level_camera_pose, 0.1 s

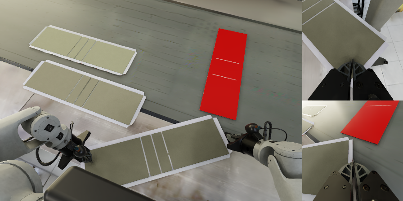R 305 755 266, -33 75 57, 94 23 24, 0. L -232 757 165, 37 91 -21, -50 0 -87, 0. Camera 771, 0 87 49, 100 0 0
R576689316467575557594523524000 L442689291537591479450500413000

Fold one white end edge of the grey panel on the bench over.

R574688316466574557594524525000
